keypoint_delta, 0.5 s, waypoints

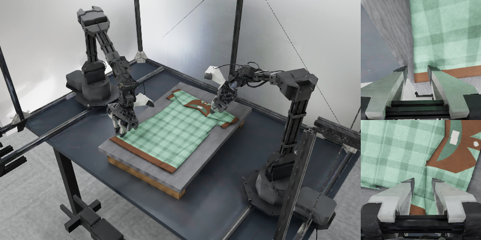R 131 847 1145, -46 87 18, 38 1 92, 25. L -241 887 1047, -21 96 -16, 65 2 -76, 28. Camera 989, 0 62 79, 100 0 0

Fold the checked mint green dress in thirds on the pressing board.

R500500500498500496502500504 L500505501496501503503501497
